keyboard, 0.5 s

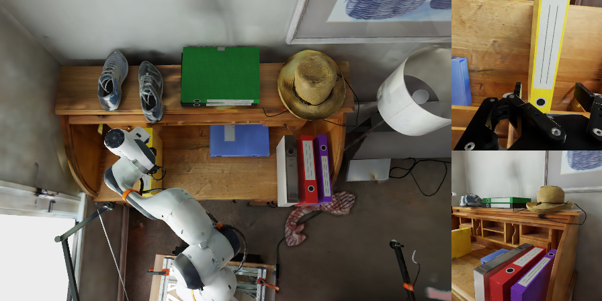R -362 1283 300, 0 100 6, -100 1 -9, 78. Camera 1794, 0 97 25, 100 0 0

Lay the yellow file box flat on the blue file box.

> d1 f23 w1
